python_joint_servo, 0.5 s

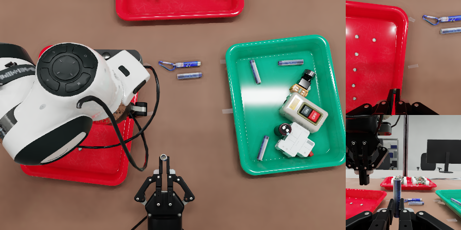R joints 70 48 17 -111 -101 82 156, 308 15 109, 100 -1 -1, -1 -100 0, 12. L joints -21 21 -24 -118 10 136 -50, 412 106 128, -1 -2 -100, -3 -100 2, 8. Camera 307 -18 865, 14 2 -99, -2 -100 -2
right.servo_j([1.226, 0.834, 0.293, -1.941, -1.765, 1.434, 2.717])
right.gripper.move(0.012)
left.servo_j([-0.366, 0.360, -0.421, -2.065, 0.169, 2.379, -0.866])
left.gripper.move(0.008)

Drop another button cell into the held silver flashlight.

right.gripper.move(0.000)
left.servo_j([-0.467, 0.198, -0.507, -2.101, 0.100, 2.260, -1.029])
left.gripper.move(0.002)
